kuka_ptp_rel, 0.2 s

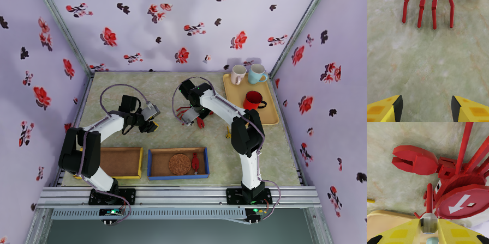R joints 35 118 102 -66 22 -94, 383 -107 110, 31 -23 -92, 77 62 11, 16. L joints -13 92 52 -17 31 39, 343 135 81, 33 -61 -72, -88 -48 0, 46. Camera -174 2 949, 51 -1 -86, -1 -100 1

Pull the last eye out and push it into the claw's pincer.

R: PTP_REL {A1 -0.94, A2 -3.75, A3 -5.61, A4 3.97, A5 -2.73, A6 5.28}
R: GRIP(10.3)
L: GRIP(45.8)
